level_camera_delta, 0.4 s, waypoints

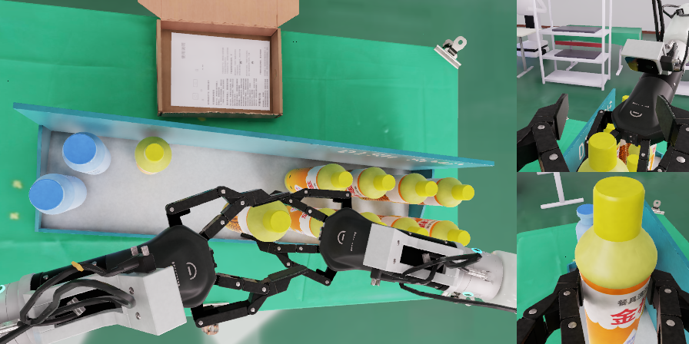R 148 559 -40, -91 33 24, 26 2 96, 47. L 157 442 -49, 97 0 25, 25 0 -97, 75. Camera 889, 26 96 3, 96 -26 0

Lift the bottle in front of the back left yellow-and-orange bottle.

R552406508502496499485 L500500500500500500501
